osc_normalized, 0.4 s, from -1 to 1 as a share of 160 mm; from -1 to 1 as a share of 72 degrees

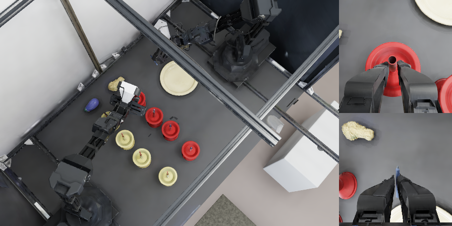R 252 -191 124, 47 48 -74, 32 -88 -36, 3. L 186 -7 105, 26 -65 -72, -93 -37 0, 10. Camera -250 230 1462, 20 -20 -96, -72 -69 0

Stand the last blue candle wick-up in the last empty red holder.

[-0.220, 0.389, 0.340, 0.143, -0.364, 0.363, 1.00, 0.000, 0.000, 0.000, 0.000, 0.000, 0.000, 1.00]
